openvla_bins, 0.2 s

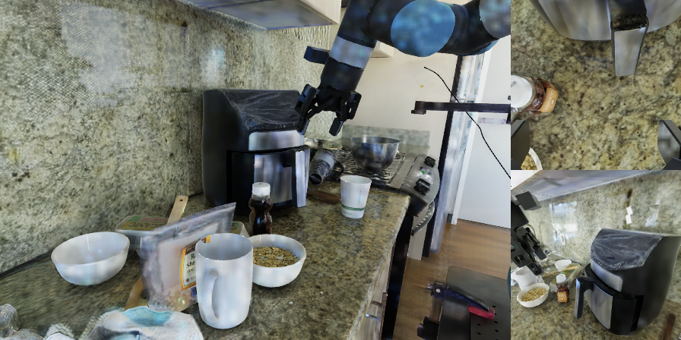R 137 -85 694, -26 82 51, 87 -3 49, 85. Camera 357, 2 -97 -25

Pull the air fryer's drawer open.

129 127 150 142 121 129 255
